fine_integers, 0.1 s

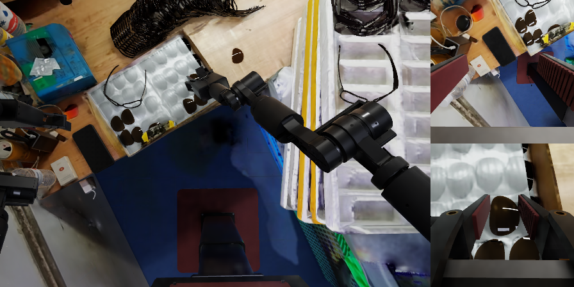R 595 83 35, 47 30 -83, 45 -89 -7, 39. L 372 453 308, 0 -3 -100, -3 -100 3, 86. Camera 225 29 1141, 11 -1 -99, -2 -100 1
59469,8309,3503,-27548,-6325,-8102,3937,37201,45328,30754,31098,-472,74,8560

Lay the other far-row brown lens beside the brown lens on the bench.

59489,8283,3510,-27555,-6320,-8078,3314,37193,45317,30749,31106,-490,75,8560
